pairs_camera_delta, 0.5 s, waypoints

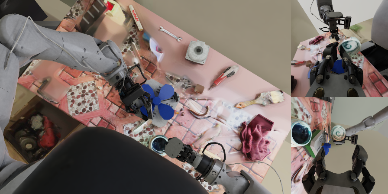R 72 142 900, -84 -52 15, -15 -5 -99, 91. L 11 69 919, 59 81 0, -80 59 8, 4. Camera 1078, 0 -15 -99

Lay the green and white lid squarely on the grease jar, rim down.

R: position x=-16 y=-8 z=+3 rotation rx=-0.1 ry=-1.0 rz=+0.1 grip=+1 | L: position x=+19 y=+12 z=-6 rotation rx=-3.4 ry=+2.6 rz=-0.9 grip=-4
